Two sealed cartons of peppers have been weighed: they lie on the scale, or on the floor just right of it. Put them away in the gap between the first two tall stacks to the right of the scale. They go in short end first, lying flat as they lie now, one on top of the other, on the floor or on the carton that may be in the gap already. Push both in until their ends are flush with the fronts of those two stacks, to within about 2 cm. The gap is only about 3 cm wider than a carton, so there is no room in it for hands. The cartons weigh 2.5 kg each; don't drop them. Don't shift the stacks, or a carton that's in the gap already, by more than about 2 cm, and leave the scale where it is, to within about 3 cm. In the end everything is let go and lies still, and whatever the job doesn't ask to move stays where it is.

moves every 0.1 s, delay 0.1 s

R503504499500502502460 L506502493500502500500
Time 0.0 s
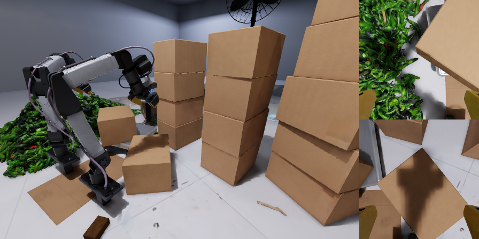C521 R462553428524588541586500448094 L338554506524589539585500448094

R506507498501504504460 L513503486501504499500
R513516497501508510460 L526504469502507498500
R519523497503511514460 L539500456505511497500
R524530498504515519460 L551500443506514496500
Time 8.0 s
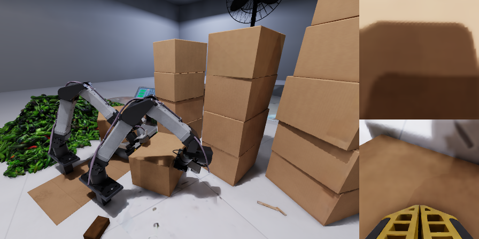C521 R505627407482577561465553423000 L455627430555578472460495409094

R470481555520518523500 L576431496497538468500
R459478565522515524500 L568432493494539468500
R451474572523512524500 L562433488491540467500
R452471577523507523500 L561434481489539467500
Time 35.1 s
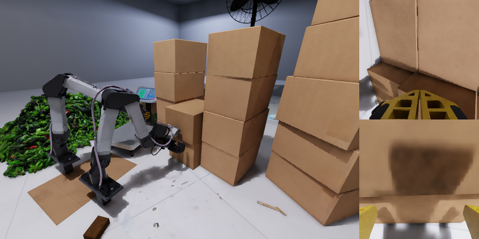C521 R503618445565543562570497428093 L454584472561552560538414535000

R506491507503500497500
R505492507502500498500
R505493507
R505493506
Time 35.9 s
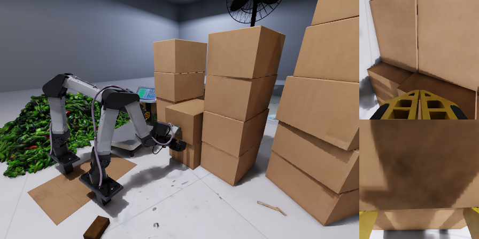C521 R505616446567540563570497428093 L454584472561552560538414535000

hold
R499502501
R499502501
R494502498501501502500
R488502494502502503500
R478496490502502503500
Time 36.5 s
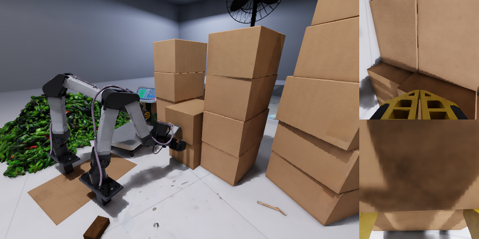C521 R504616446567540563569499428093 L454584472561552560538414535000

R469490485501501503500
R470472491
R475461497
R486462505
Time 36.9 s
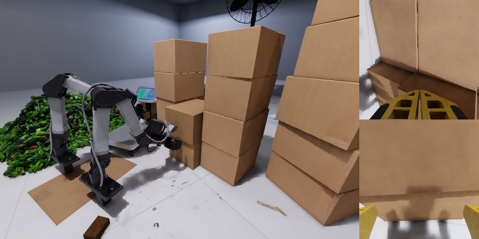C521 R496609444565542563569500428093 L454584472561552560538414535000

R496469509
R508480511
R513484512502502497500
R515481512503502496500
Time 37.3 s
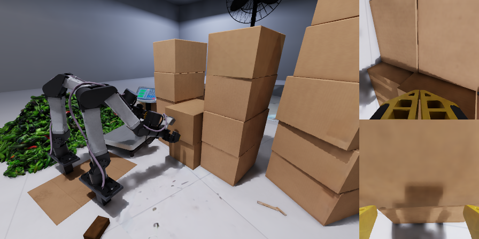C521 R497600448566540563569500428093 L454584472561552560538414535000

R514483513503501496500
R516485515503500496500
R518484518503500496500
R520485520503501496500
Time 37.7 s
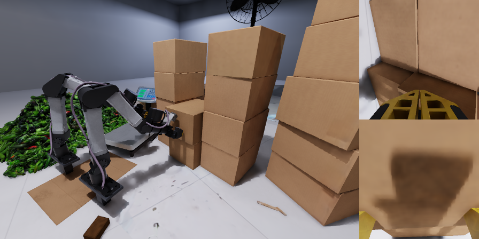C521 R501597452567537565569500428093 L454584472561552560538414535000

R521485520503501496500
R516487514502501497500
R512488509502501497500
R503499501500501500500
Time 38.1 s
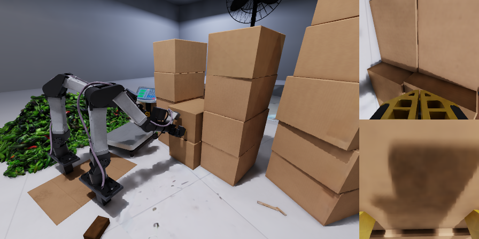C521 R503597455567537564569500428093 L454584472561552560538414535000

R497511495497501502500
R490515486497501503500
R482520477497501503500
R479527470497501503500
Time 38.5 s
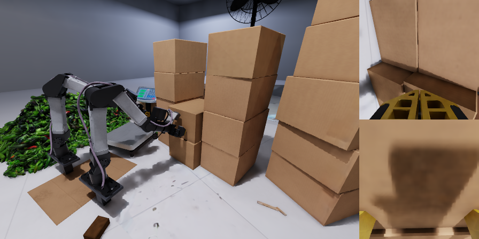C521 R501600453566539564569500428093 L454584472561552560538414535000

R482525468
R489516477
R494510484
R496503491
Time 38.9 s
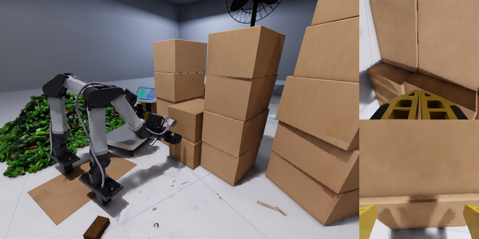C521 R498605448567540563568501427093 L454584472561552560538414535000

R496502492
R496502491
R496502491
R497501493
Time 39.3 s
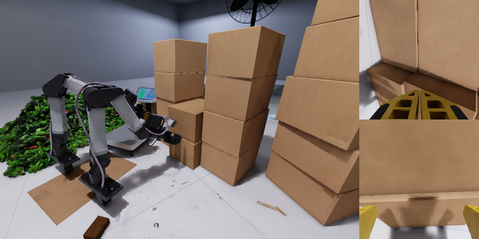C521 R497606446567540563568501427093 L454584472561552560538414535000

R498501497
hold
hold
hold
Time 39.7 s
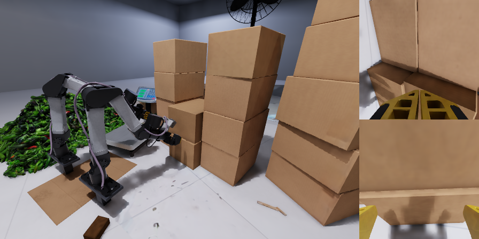C521 R497606446566541563569500427093 L454584472561552560538414535000

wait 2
R501506499499501501500
R501513499498502501500
R502527499498502501500
R503543498497502503500
R503555499495501505500
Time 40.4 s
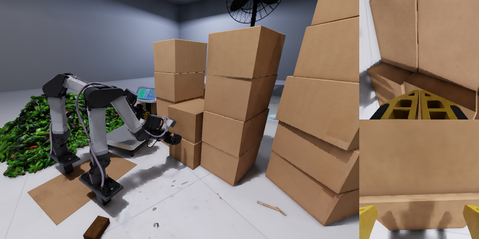C521 R498610447568537564569500427093 L454584472561552560538414535000

R505552500495501505500
R509538504496501504500
R512526507497501503500
R519506513500501499500
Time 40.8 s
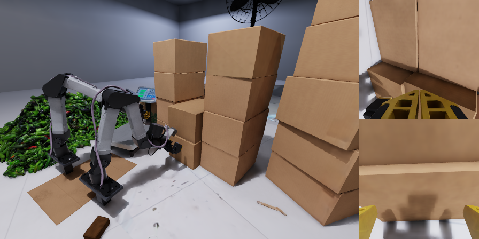C521 R499621447566543562568500427093 L454584472561552560538414535000

R523494517502501497500
R526481522505501494500
R528474525506500492500
R531469529507500491500
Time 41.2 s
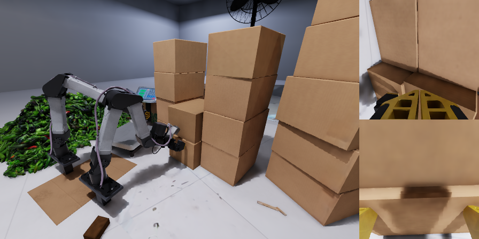C521 R503618451567538563569499427093 L454584472561552560538414535000

R538458536510500488500
R542458539510500488500
R544459539510501489500
R543459539509501490500
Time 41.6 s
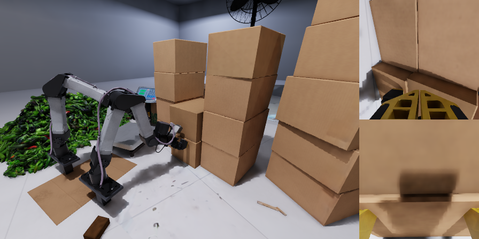C521 R509618456567538564570499428093 L454584472561552560538414535000

R543459539509501490500
R540459537509502490500
R537459535509502490500
R530463528509502491500
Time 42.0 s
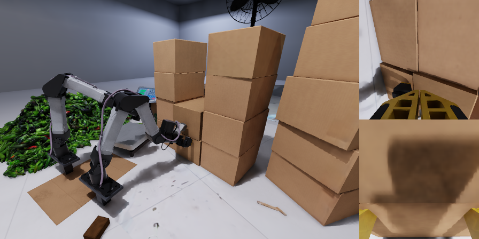C521 R515617461567538564570499428093 L454584472561552560538414535000

R524466523508502491500
R510490509503503497500
R499514497498503503500
R486517485497503504500
R473520473496503505500
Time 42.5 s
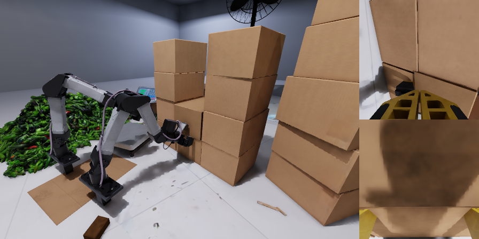C521 R513620459566540563570499428093 L454584472561552560538414535000

R461511463497503505500
R460491463
R466477467502502499500
R470477470502502499500
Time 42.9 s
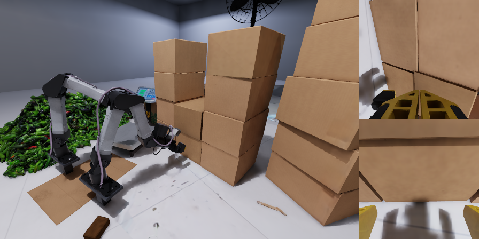C521 R500620448565543562569499428093 L454584472561552560538414535000

R479485477
R484492483
R492498491
R496501495
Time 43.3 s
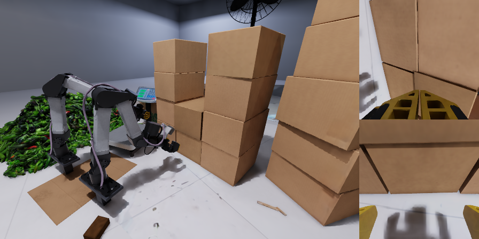C521 R494615441567541562569499427093 L454584472561552560538414535000

R500502498
R500503499
R500503499
R500503499
R500503499
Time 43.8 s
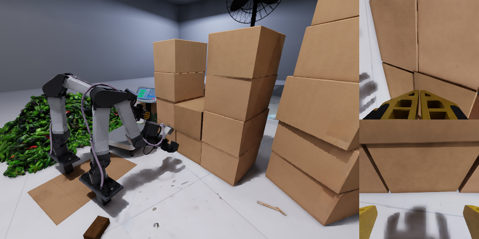C521 R493615441566542562569499427093 L454584472561552560538414535000

hold
hold
hold
hold
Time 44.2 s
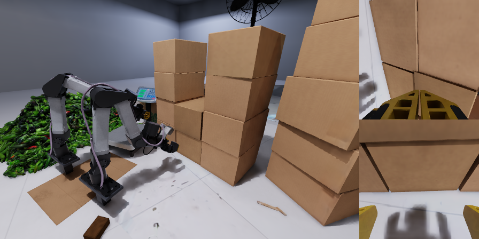C521 R493615441566542562568500427093 L454584472561552560538414535000

hold
hold
hold
hold
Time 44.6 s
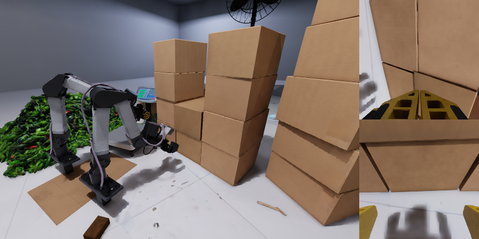C521 R493615441566542562568500427093 L454584472561552560538414535000

hold
hold
hold
hold
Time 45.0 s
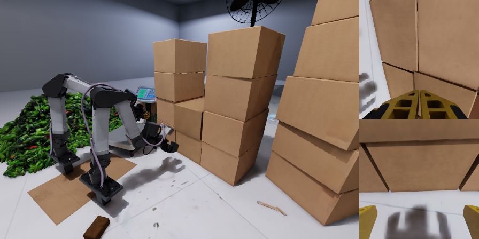C521 R493615441566542562568500427093 L454584472561552560538414535000

hold
hold
hold
hold
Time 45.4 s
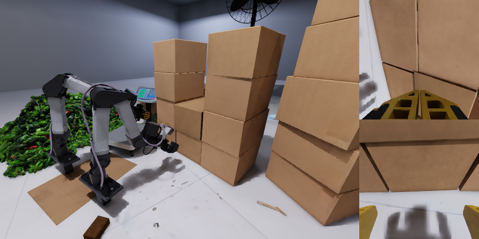C521 R493615441566542562568500427093 L454584472561552560538414535000

done
